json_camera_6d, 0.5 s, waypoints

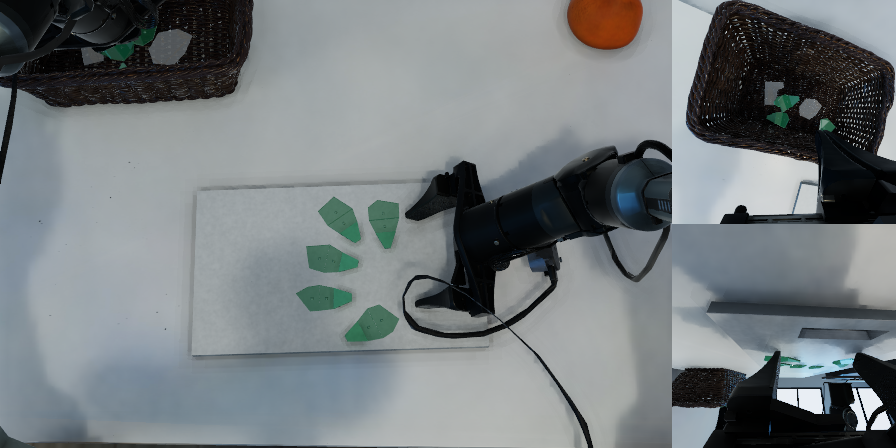R 96 35 857, -63 29 72, 6 94 -33, 95. L -225 -209 841, 6 -5 100, 93 -37 -7, 1. Camera 851, -3 -32 -95
{"right": {"position": [0.096, 0.035, 0.857], "rotation": [0.775, 0.160, 0.611, 0.062, 0.944, -0.325], "gripper": 0.095}, "left": {"position": [-0.225, -0.209, 0.841], "rotation": [-0.372, -0.928, -0.022, 0.926, -0.370, -0.071], "gripper": 0.001}}

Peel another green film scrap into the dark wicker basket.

{"right": {"position": [0.112, 0.050, 0.877], "rotation": [0.825, 0.177, 0.536, 0.037, 0.931, -0.364], "gripper": 0.095}, "left": {"position": [-0.229, -0.225, 0.838], "rotation": [-0.368, -0.928, -0.060, 0.927, -0.361, -0.100], "gripper": 0.000}}
